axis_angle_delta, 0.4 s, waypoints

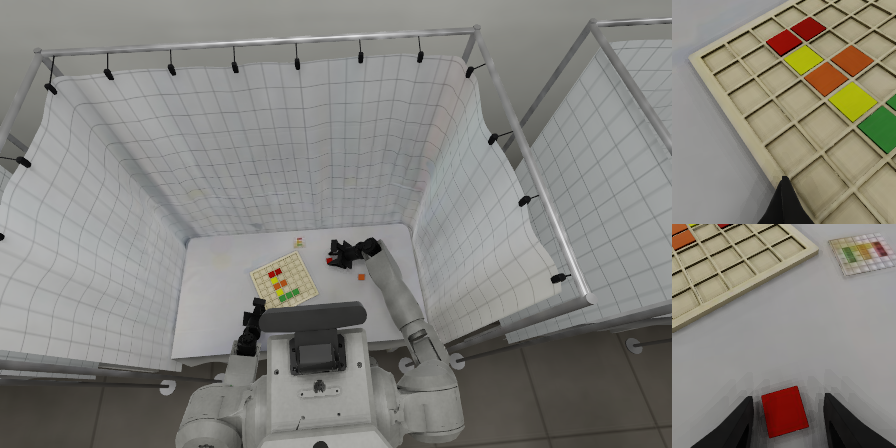R 538 -42 16, 8 79 -61, 98 -16 -9, 43. L 358 239 19, 78 -13 -62, -24 -96 -11, 0. Camera 37 -30 1355, 44 -3 -90, -7 -100 0

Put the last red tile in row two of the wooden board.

right position: -0.2 0.1 -0.6; rotation: -0.59 0.80 0.09 0.6; gripper: 1.5
left position: 0.0 0.0 0.0; rotation: -0.34 -0.91 -0.22 0.1
